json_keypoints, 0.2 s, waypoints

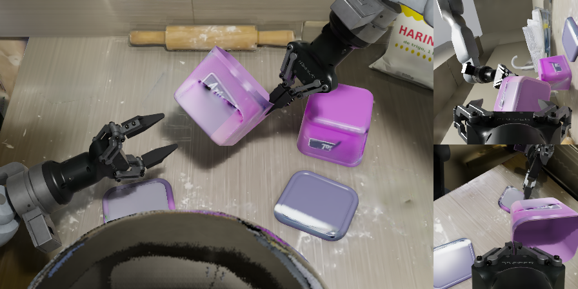R 516 -70 169, -15 58 -80, 72 62 31, 3. L 463 75 185, 39 -91 16, 19 -10 -98, 102. Camera -24 -19 845, 58 3 -82, 2 -100 -2
{"right": {"points": [534.3, -139.8, 265.5, 507.6, -77.6, 165.7, 524.3, -63.4, 172.8]}, "left": {"points": [416.4, 183.2, 165.2, 474.6, 68.7, 125.3, 452.1, 80.4, 244.3]}}

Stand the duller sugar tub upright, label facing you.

{"right": {"points": [543.8, -125.0, 272.9, 525.2, -72.8, 166.0, 537.9, -58.8, 172.5]}, "left": {"points": [416.1, 183.2, 164.1, 474.3, 69.0, 123.1, 452.3, 79.9, 242.4]}}
